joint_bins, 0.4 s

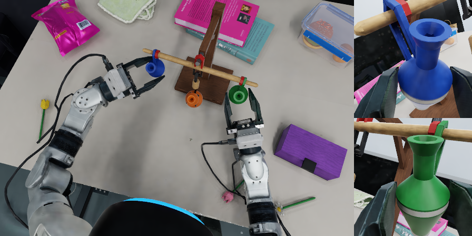R joints -26 -19 17 19 8 -41 3, 367 -75 189, 75 45 48, 37 -89 26, 42. L joints -36 46 -18 23 -37 -26 -41, 390 120 186, 63 -77 14, -67 -62 -40, 42. Camera 88 -9 693, 36 9 -93, 25 -97 0

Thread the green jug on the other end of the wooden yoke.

128 131 128 130 124 126 123 201 128 129 128 127 129 130 128 203
